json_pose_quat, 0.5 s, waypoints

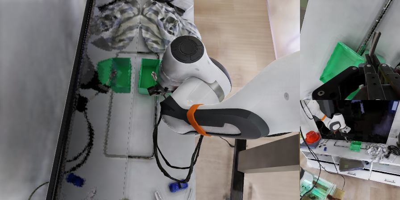R 596 -85 120, 12 -11 -99, 81 58 3, 6. Camera 576 217 828, 8 -34 -94, -97 -23 1
{"arm": {"position": [0.596, -0.085, 0.120], "rotation": [0.076, 0.458, 0.885, -0.020], "gripper": 0.006}}

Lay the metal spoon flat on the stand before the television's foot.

{"arm": {"position": [0.522, -0.011, 0.089], "rotation": [0.150, 0.439, 0.883, -0.072], "gripper": 0.000}}
